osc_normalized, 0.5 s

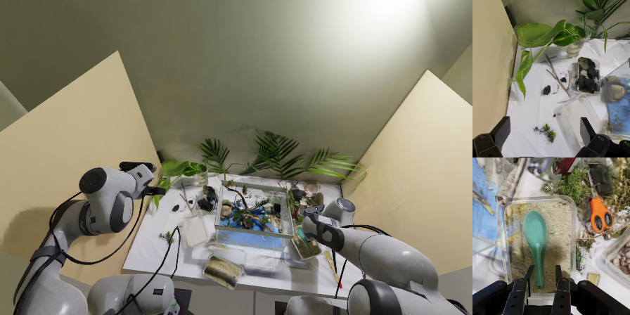R 337 -382 126, 1 4 -100, 36 -93 -4, 30. L 349 373 389, 47 0 -88, 4 -100 3, 88. Camera -73 -5 1109, 68 4 -73, 10 -99 3

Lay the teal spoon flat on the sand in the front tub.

[0.028, 0.076, -0.001, -0.004, -0.006, 0.016, 0.30, 0.000, 0.000, 0.000, 0.000, 0.000, 0.000, -1.00]
